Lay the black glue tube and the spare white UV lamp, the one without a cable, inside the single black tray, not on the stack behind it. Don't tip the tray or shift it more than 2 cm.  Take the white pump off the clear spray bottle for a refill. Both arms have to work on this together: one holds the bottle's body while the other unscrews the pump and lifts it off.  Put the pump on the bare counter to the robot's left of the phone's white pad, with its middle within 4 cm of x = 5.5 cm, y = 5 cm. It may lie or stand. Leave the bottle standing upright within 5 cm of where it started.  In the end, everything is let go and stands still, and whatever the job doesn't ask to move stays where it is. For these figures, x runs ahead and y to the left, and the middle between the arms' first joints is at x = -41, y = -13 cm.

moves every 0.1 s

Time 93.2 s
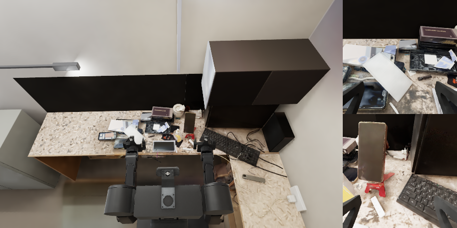C555 R548790399500537593600499500099e559799282 L431788401499537593600501501099e420799285

R498503501498497500495 L501502502499503500500
R495504502496494500495 L502506503497506500500
R493512503490489499484 L502510507495513502489
R491518506485484498487 L503514513493520502489
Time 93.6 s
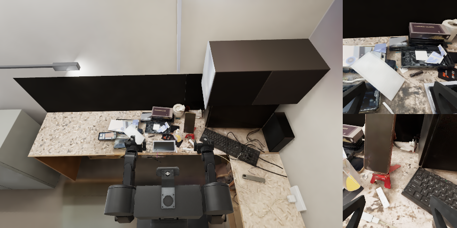C555 R545795397490548587599500512084e564798284 L435790402514541590599498485091e414797287

R491520512483481496477 L499518517491522505485
R489521513483479494484 L500521518490523506491
R488525512482479493476 L504523518490525506485
R489529510481479492485 L502524518490525506491
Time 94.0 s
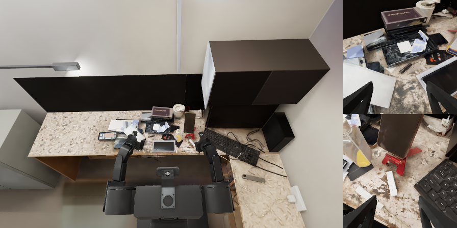C555 R541803399472567569593500538057e575794294 L439794406539550577589500455074e399791297

R490527511485482492482 L501526518490524507486
R492524511488486492491 L500527518490523508491
R493518507491490494491 L501527518490524508485
R495512506494493496500 L500527519491523509490
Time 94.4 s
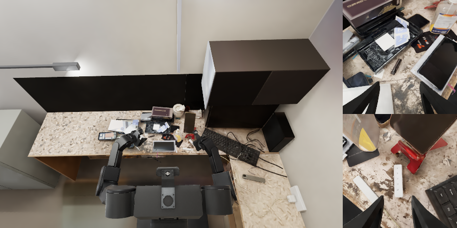C555 R536813402467581548582499557037e580789307 L444801412559562552565502424055e390780316

R499504504497497499500 L499528520492522509485
R501500504 L500529519492523509491
R501498503 L499528517492518508489
R501498504 L502524516493514506494
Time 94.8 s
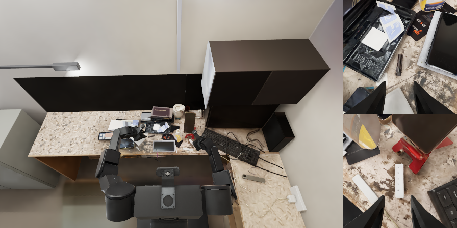C555 R536814402467583545581500559035e580789308 L444810419562573527536504407038e390767337

R501498504 L508519508495511503494
R500498503 L506513505496507502500
R499498502 L501508501497503502500
L500504500
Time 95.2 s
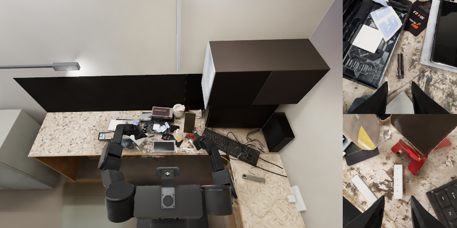C555 R536814403467583545581500559035e581788309 L445814422561577517525502403032e394760347

L503502499
L503502499
L503502499
L503501499
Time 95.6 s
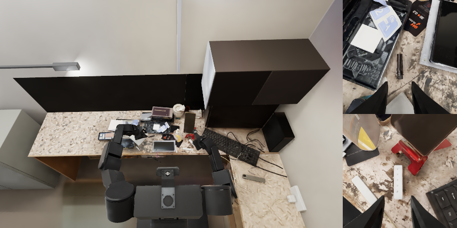C555 R536814403467583545581500559035e581788309 L446815421561577516525501403032e395761347

hold
hold
hold
hold
R500504500 L501503501
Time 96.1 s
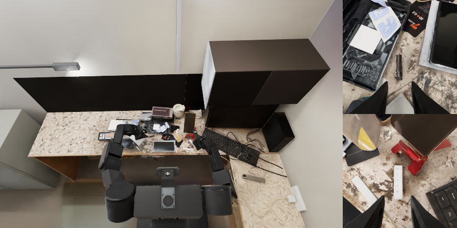C555 R536814403467583545581500559035e581788310 L446815421562577516525500403032e395761347

R499507501 L503506501
R498514503 L504512501
R496518504 L505516502
R496521504 L505518501
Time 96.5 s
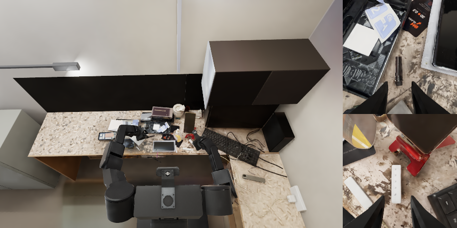C555 R536819404467583545581500559035e581788310 L449820422562576516524500403032e397760349

R495520504 L505517502
R493517503 L503514501
R493514502 L502512500
R495510501 L500508501
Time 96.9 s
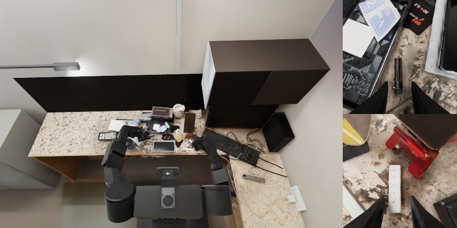C555 R535825405467583545581501559035e579789311 L450825422562577515524500403032e400760351

R495507501 L500506500
R496503501 L500502501
R495501501
R496500501
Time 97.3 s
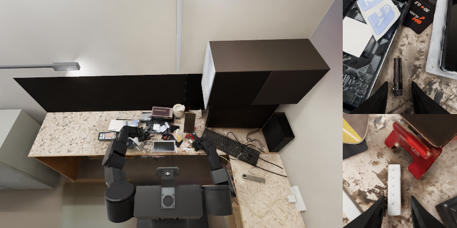C555 R535826406467583545581501559035e579789311 L451825422562577515524500403032e400760351

R496500500
R496500500
R495500500
R496500500
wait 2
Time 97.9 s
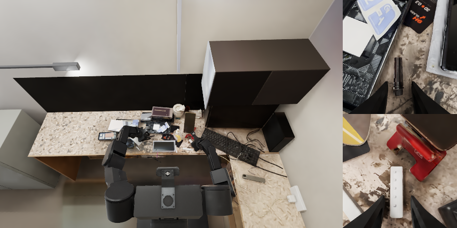C555 R534826406467583545581501559035e578789311 L450826422562577516524500403032e400760351

hold
R500500500500500500475 L500500500500499500475
R500500500500500500475 L500500500500500500475
R500500500500500500487 L502499500501500498488
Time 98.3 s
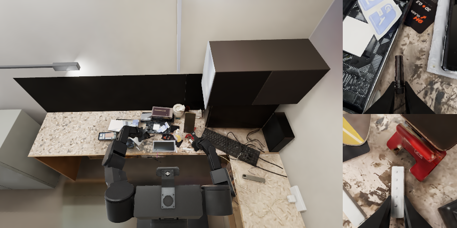C555 R534826406467583545581501559016e578789311 L450825423562577516525500403013e400760351

R500500500500500500494 L500501500500500500495
R500500500500500500494 L499501499500500500495
R500500500500500500494 L499501499500500500495
R501496499500500500504 L499496500500498500490
R501492498 L500491501
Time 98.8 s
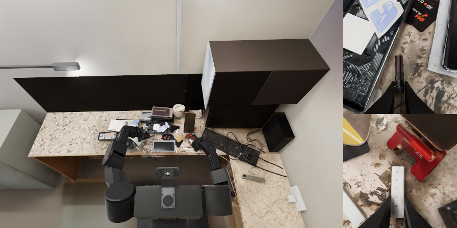C555 R534826406467583544581500559016e578789311 L450825423560578516526500403013e400761350

R502481496 L500476504501494498490
R502471493 L499466505501490498490
R496460492503499501490 L499468510503482498490
R492455490503498501490 L496474515503475499490
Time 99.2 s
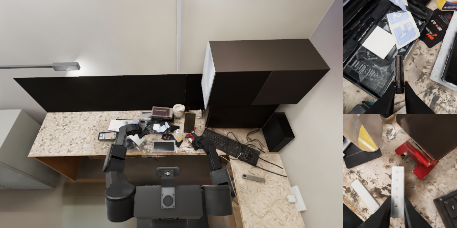C555 R532815403467584543580500560016e578789311 L449815427555579529547499412013e400768344

R482455490503497501504 L500484513503474498490
R474458491503498501500 L506491513503474498490
R463464492503496503500 L510494513503475498490
R456465496504494504500e492497519 L508494513503475498490
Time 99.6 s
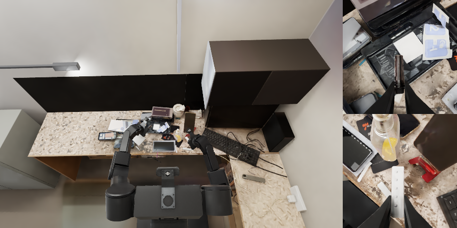C555 R523802400465583544579500562016e575790313 L447813434538578549579501438013e405778337

R459479498503493503500e498493520 L504501511502479498490
R466492499503492501500 L504507510502483498490
R480502499501495501500 L502516505500489499490
R486504500500497501500 L502521500499496498490
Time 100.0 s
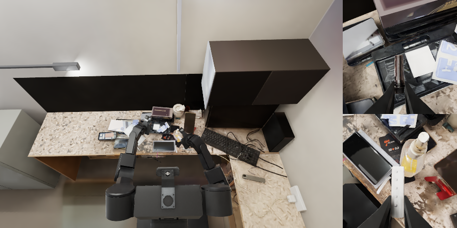C555 R512799399460581543573500568016e573789318 L449814439529576559589501455013e412782336

R493503501e507493508 L498521498
R499501502e512491508 L495519496
R503501500 L498511497
R505501500 L498508497
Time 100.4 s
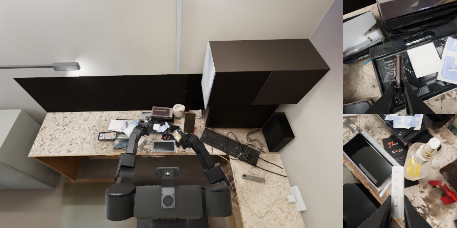C555 R509799399460581543572499569016e574787320 L449818439528576558590500456013e413782336

R503500501 L499507497
R503500501 L499506497
R503500501 L499506497
R502500501500500500490 L499506497
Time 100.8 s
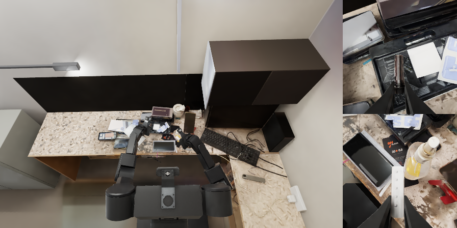C555 R509799399460581542572500569016e575787320 L449818439528576558590500456013e413782336

R501500501500500500504 L499506497
L500504498
hold
hold
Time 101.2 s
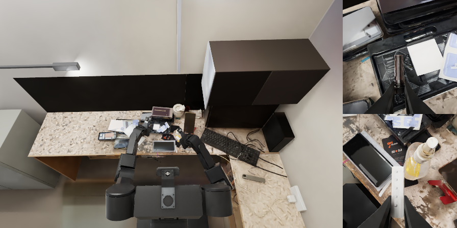C555 R510799399460581543572500569016e575787320 L448820438528577558590500456013e413782335

R501500500500500500490
R498500500 L500500500500500500514
R495499500500499500504 L500500500500500500508
R487497502 L500499500500500500513
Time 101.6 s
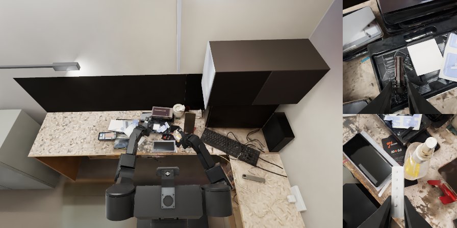C555 R510799400460581543572500569017e575787321 L448820438528577558590500456022e413782335

R481495503500498500500e495495515 L500500500500500500507
R469494506500496500490e489493522 L500494500501500500505
R466494508500495499490 L500489499
R461495518500496500504 L498474497499502500500
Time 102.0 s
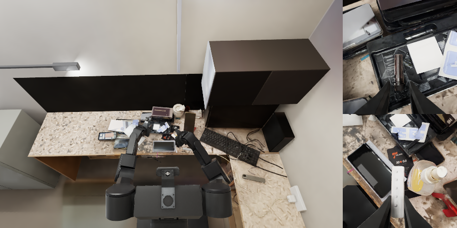C555 R500796404458581541570500572016e571784330 L448819436528579555590499456027e412782335

R457496523499496501500 L496459496499503501500
R459500535499497499500e470481542 L488444494497508504508
R460502543499497498490e469474546 L482440488493513507508
R463511548498497497490 L470438490492515512513
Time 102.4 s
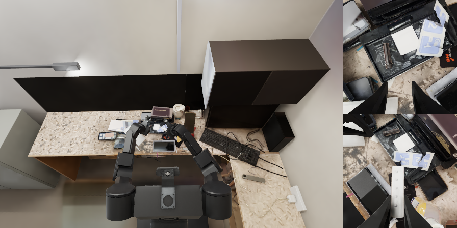C555 R485795419457581540566499575016e559777345 L447806428530588536582496442035e408778337

R462518548497497498504 L470442487491518513509
R467534540496498497500 L476456488492517512510e450448522
R473542534496500497500 L480468488493514512506e437429522
R482548522496500496490 L472481490496510517506
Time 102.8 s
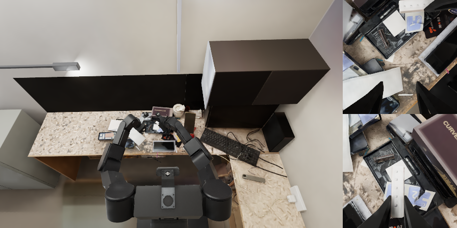C555 R472801435454580538564500577017e546766357 L442792422527595518568494427045e394762345

R486547514496500496490 L481485495499507511500
R490539509497500497504 L500492497500505503500e487477506
R493532505497501497500 L499496498501502503500e488479504
R495521502498500498500 L491491501502500503500
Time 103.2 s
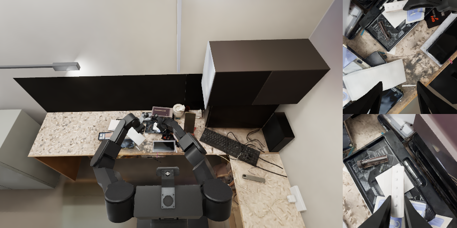C555 R468815440455582537565501576017e536759363 L439791420520597514564498423047e387752348

R495515499499499498490 L492490502
R496508499 L498493501e492486502
R495503497500499498504 L498493500e493487502
R494500497500499499524 L494493501
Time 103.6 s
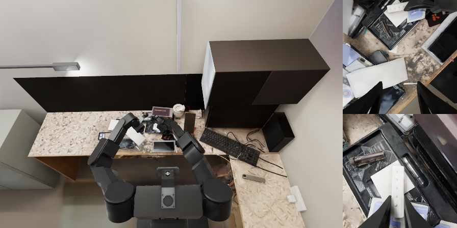C555 R468819441457583536565501576020e534757364 L438789420518597515564500423047e385748348

R492499497500498500524 L497497501
R492499497501498500516
R493499498
R494500498
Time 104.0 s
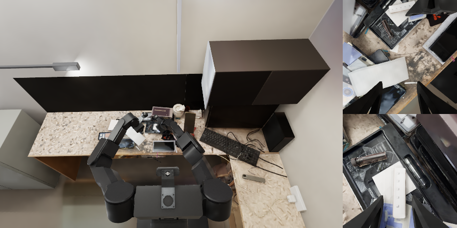C555 R468819440457583535564501577038e533757364 L438789421518597515564500423047e385748348

R496500498
R498500499
hold
hold
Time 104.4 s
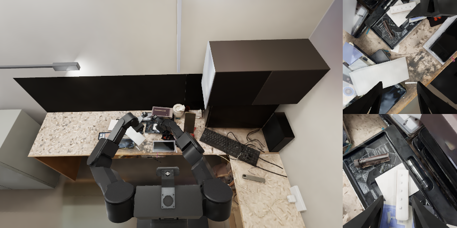C555 R467819440456583535564501577038e533757364 L437789421518597516564500423047e385748348

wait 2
R501494498
R501488497
R495476483502500504500 Le495486503
R496475468503500505500 Le493481504
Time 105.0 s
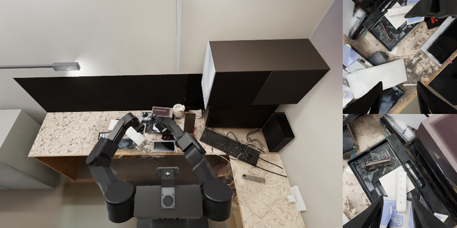C555 R467811438459583538564497577038e537761360 L438789421519597515564499423047e384746349

R500484449507501512500 L495499500
R507488442510503516500
R524490443512506517508 L510502499499502499500e500485508
R536492448514509516508 L517500499499505500500e503479513
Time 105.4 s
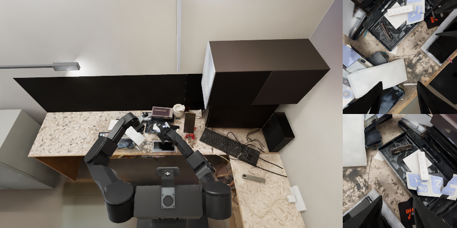C555 R472808419448568551570499572043e553782339 L439789420519597515562500422047e384742351

R542492454515510515510 L527498499498512504500
R543493455515510515506 L541496500498515503500
R548498461517510515510 L558498500497519503500
R552504466518510515508 L563499499496521504500e544477537
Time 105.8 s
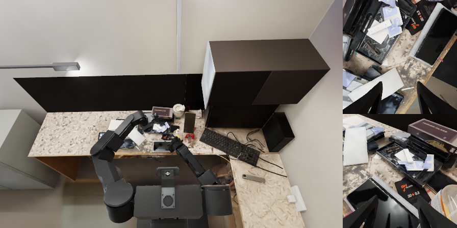C555 R486805406444543571578499562053e566792315 L453787419516598510545501411047e391738358

R556513480517509514512 L559498501497519505500e546470536
R555517491518508513509 L551497503499519508500
R549521506515507510509 L555500501498519507500
R543531512509506507505 L557504500497518506500
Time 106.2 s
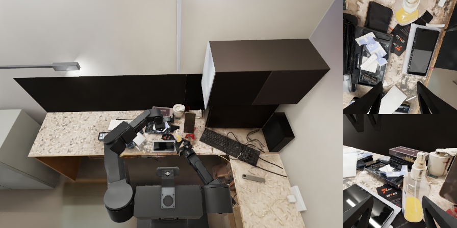C555 R506805403447503585585499553067e576793300 L479785418510599502511501401047e413729371

R528529512503504504500 L556504501498518506500e565472522
R519522513500503501500 L553503503499517507500e569467518
R511511508 L540502507502514509500
R508502508 L536504506501511506500
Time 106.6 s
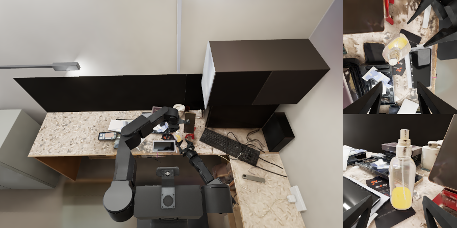C555 R511813405448501586586499552068e576793301 L499785417504600500486501401047e435722377

R505498505 L520507505500506504500
R505499504 L510504507500501503500e530483501
R505499504 L501500507e515483501
R504500503 L492498511502498504500
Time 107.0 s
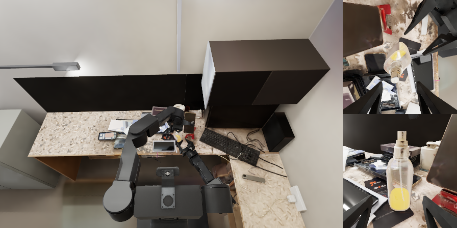C555 R511813406449500586586500551068e576793301 L506787416501600499478499403047e447718377

R502500502 L496499506
L498500504
L499500503
L499500503
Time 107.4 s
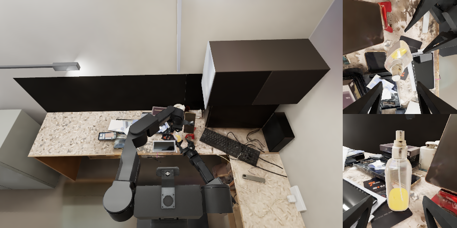C555 R512813406449500586586500551068e576793301 L506788417500600499478499402047e447718377

L499499503
L500498502
hold
hold
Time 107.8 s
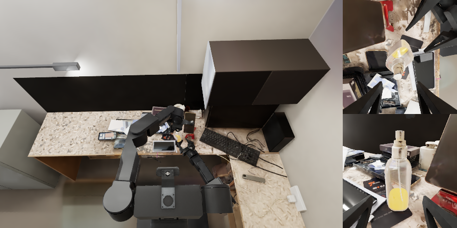C555 R512813406449500586586500551068e576793302 L506787418500600500479500402047e448717377

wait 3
R497500506 L500506502
R493500512 L501513502
R487499522 L499524502
R479499526 L498532500
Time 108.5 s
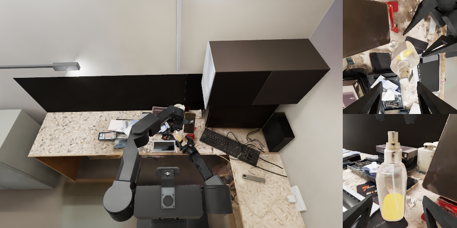C555 R511812413450500587587500550068e574792306 L507790420501600502478502402047e451718376

R480500524 L497535496
R484503518 L497532494
R488506510 L498521496
R490506505 L498515497
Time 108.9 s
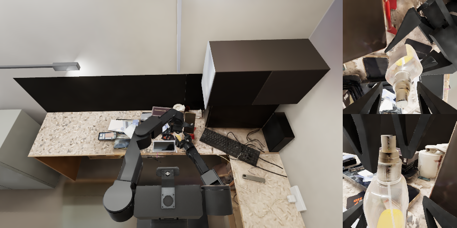C555 R507811420451500587587501549068e569792314 L506799420501600501479501402047e454722376

R493504501 L498511497
R494503499 L498509496
R494502498 L499508495
R494501497 L499508495
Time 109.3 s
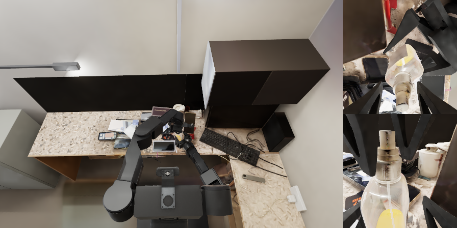C555 R507812421451500587587501549068e568792315 L506800420500600501479501402047e454723375

R494500498 L499506496
R494500498 L499503498
R495500498
R497500499
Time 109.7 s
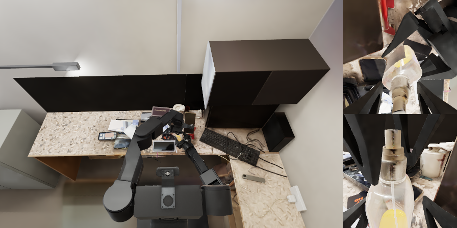C555 R505812421450500587587501550068e568792315 L506801419500600500479500402047e454723375

hold
hold
hold
R498500498500500500490 L500500500500500500492
R496500497500500500490 L500500500500500500492
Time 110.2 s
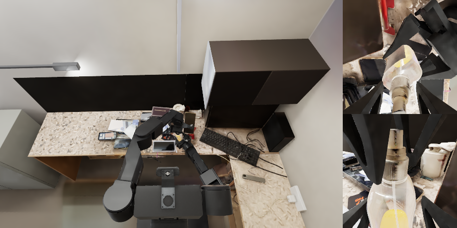C555 R505812421450500587587500550061e568792315 L506801419500600500479500402043e454723375

R496500497500500500466 L500500500500500500469
R498501497500500500472 L500500500500500500474
R500501497500500500485 L500500500500500500486
R500502497499500500488 L500500500500500500488
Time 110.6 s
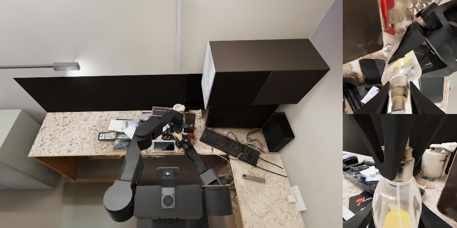C555 R504812420450500587587500550043e567792315 L506801419500600500479500402027e454724375

R500502497500500500488 L500500500500500500488
R500501497500500500488 L500500500500500500488
R500501498 L500500500500496500490
L500500500500491500490
L501500499500479499490
L499500499500470498490
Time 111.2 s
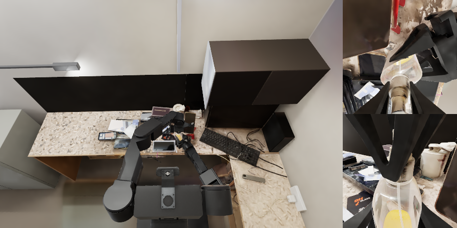C555 R505812421451501587587500549043e567792315 L506801419498600501502501400027e452726375

L498500497499464497490
L499499497499460498490
L499499497499459498490
L500498497500458498490
